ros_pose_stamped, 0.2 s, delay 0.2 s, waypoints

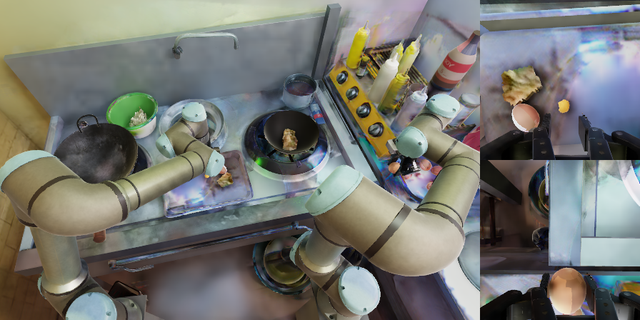R 382 -630 213, 0 0 -100, 99 11 0, 42. L 542 63 106, 0 1 -100, -7 100 0, 34. Camera -121 -46 1085, 56 -3 -83, -9 -100 -2
right_pose: {position: {x: 0.3817, y: -0.6303, z: 0.2130}, orientation: {x: 0.668, y: 0.745, z: -0.001, w: 0.001}}
right_gripper: {position: 0.0417}
left_pose: {position: {x: 0.5421, y: 0.0630, z: 0.1057}, orientation: {x: -0.034, y: 0.999, z: 0.002, w: 0.001}}
left_gripper: {position: 0.0345}

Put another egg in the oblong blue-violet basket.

right_pose: {position: {x: 0.3512, y: -0.7480, z: 0.1730}, orientation: {x: 0.679, y: 0.734, z: -0.001, w: 0.001}}
right_gripper: {position: 0.0380}
left_pose: {position: {x: 0.5415, y: 0.0638, z: 0.1051}, orientation: {x: -0.033, y: 0.999, z: 0.002, w: 0.008}}
left_gripper: {position: 0.0335}
